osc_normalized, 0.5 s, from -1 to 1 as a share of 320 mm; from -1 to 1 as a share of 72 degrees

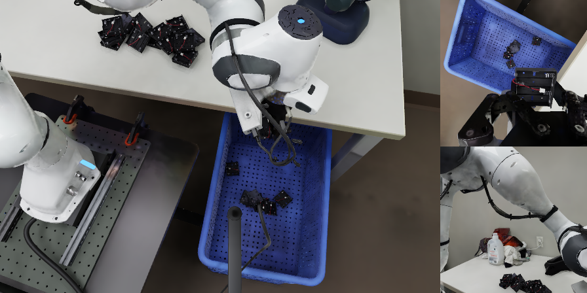R 224 -490 116, -1 -1 -100, 84 54 -1, 58. Camera -152 -481 831, 37 12 -92, 30 -95 0

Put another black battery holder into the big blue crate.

[-0.045, -0.029, 0.002, -0.001, -0.001, -0.047, 0.59]
